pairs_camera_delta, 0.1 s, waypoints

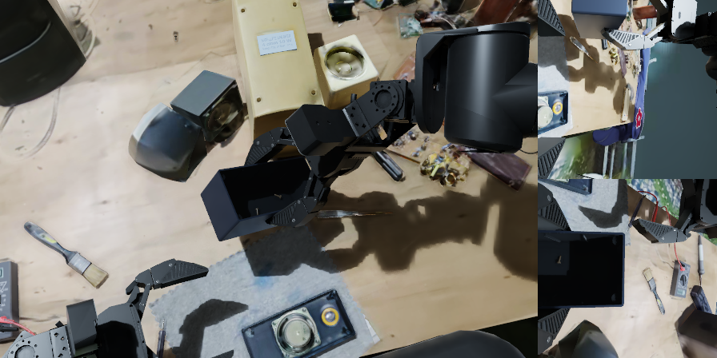R -12 24 703, -63 48 61, -40 -88 28, 80. L -53 175 648, 90 -19 38, 34 87 -37, 108. Camera 813, 0 -35 -94

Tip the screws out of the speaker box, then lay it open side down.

R: position x=+5 y=-6 z=-10 rotation rx=-2.0 ry=-4.5 rz=+2.9 grip=-42 | L: position x=-5 y=-17 z=-6 rotation rx=+2.1 ry=+3.7 rz=-1.7 grip=+1
